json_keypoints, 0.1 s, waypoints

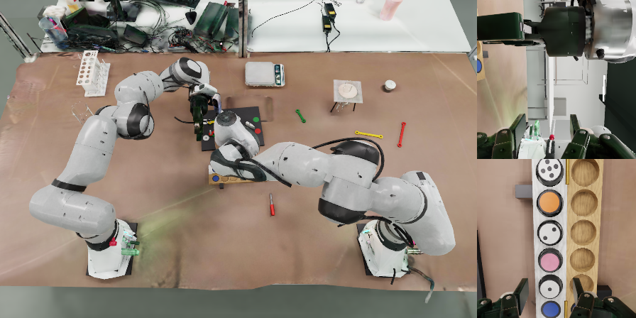R 298 81 49, 0 1 -100, -100 -8 0, 56. L 374 195 171, -100 -3 -1, -1 0 100, 55. Camera -300 28 1286, 45 0 -89, 0 -100 0
{"right": {"points": [298.4, 79.0, 169.3, 336.0, 83.8, 49.2, 259.9, 77.4, 49.4]}, "left": {"points": [494.2, 198.2, 171.9, 374.0, 194.9, 208.8, 374.5, 194.9, 133.4]}}

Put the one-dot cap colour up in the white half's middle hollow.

{"right": {"points": [298.0, 95.3, 163.7, 336.1, 97.7, 43.8, 260.2, 92.6, 43.7]}, "left": {"points": [494.6, 198.5, 170.7, 374.7, 194.8, 208.8, 374.7, 194.9, 132.6]}}
